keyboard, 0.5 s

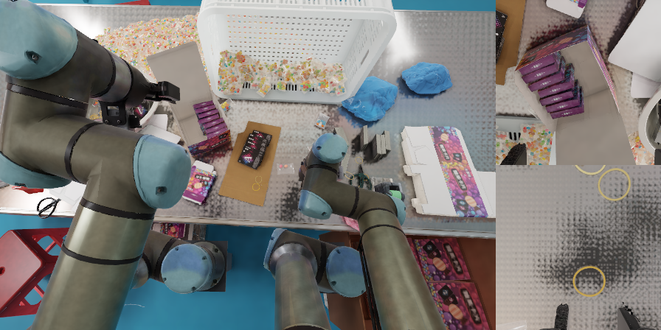R 184 790 236, 0 100 1, -9 0 -100, 37. L -226 435 342, 0 89 46, -100 0 0, 88. Camera 852, -1 93 37, 100 2 0

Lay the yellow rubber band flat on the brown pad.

R> d8 f6 s1
